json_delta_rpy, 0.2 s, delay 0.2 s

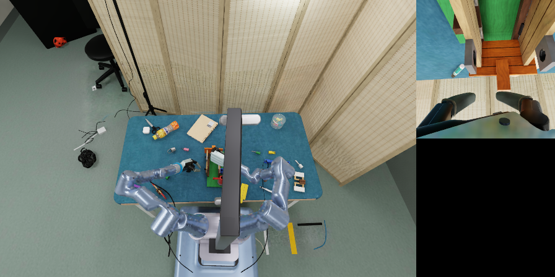R 463 -9 142, 80 -8 -60, 11 99 2, 27, tips -6 72 133, -4 122 140, -12 86 85, -30 86 81, -49 91 78. L 357 110 109, -31 -91 -28, 77 -6 -63, 30, tips -8 68 135, -6 122 142, 5 86 85, 23 87 81, 41 93 78. Camera -154 43 1403, 49 1 -87, -1 -100 -1

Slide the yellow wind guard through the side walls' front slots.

{"right": {"position": {"x": -8.7, "y": -23.9, "z": 10.0}, "rotation": {"roll": 2.6, "pitch": 2.8, "yaw": -3.2}, "grip": 0.33}, "left": {"position": {"x": -4.7, "y": -9.2, "z": 2.1}, "rotation": {"roll": 1.1, "pitch": -3.6, "yaw": -3.2}, "grip": 0.31}}
